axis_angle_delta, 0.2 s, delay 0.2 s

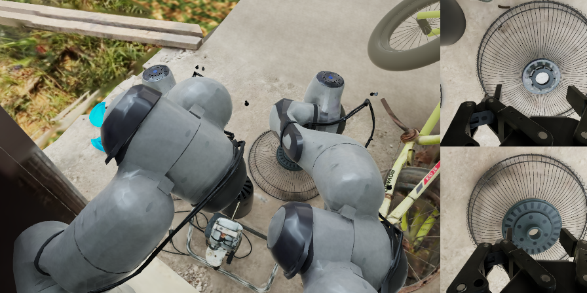R 702 67 147, -4 3 -100, 10 100 2, 68. L 484 397 154, 1 -6 -100, -43 90 -6, 88. Camera 96 -53 1141, 41 29 -87, 58 -82 0

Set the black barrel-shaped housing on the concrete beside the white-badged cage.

right position: -6.3 -0.6 0.8; rotation: 0.19 0.54 -0.82 23.4; gripper: 7.0
left position: -0.5 -2.8 -0.2; rotation: -0.22 0.41 0.89 20.3; gripper: 8.8
